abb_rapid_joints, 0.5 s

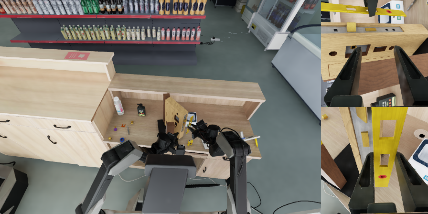R joints 10 126 -45 -71 28 -10, 472 -180 205, 76 59 -26, 62 -79 0, 23. L joints -52 128 -67 -44 11 80, 371 -85 244, 69 -63 -36, -41 7 -91, 37. Camera -59 5 1013, 65 1 -76, 1 -100 0
T_ROB_R: MoveAbsJ [9.6,126.2,-44.8,-71.0,27.8,-10.4], vmax, fine, tool0;
T_ROB_R: g_MoveTo 23.4;
T_ROB_L: MoveAbsJ [-51.7,127.6,-66.8,-44.1,10.9,79.8], vmax, fine, tool0;
T_ROB_L: g_MoveTo 37.4;

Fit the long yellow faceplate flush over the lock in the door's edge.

T_ROB_R: g_MoveTo 0.0;
T_ROB_L: MoveAbsJ [-53.1,131.7,-67.8,-49.6,15.0,86.3], vmax, fine, tool0;
T_ROB_L: g_MoveTo 38.0;
